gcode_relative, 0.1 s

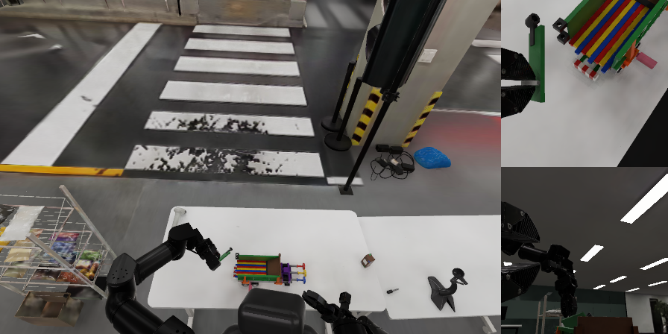R 266 -219 214, 47 79 39, 15 37 -92, 25. L 459 200 155, 9 -27 -96, -56 78 -27, 6. Camera -95 78 1398, 69 -4 -72, -2 -100 3

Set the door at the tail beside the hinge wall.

T1 G91 G1 X0.0 Y0.0 Z0.0 A0.0 B0.0 C0.0 S25.1
T2 G91 G1 X-12.8 Y-1.8 Z0.9 A-1.8 B3.1 C2.4 S0.0
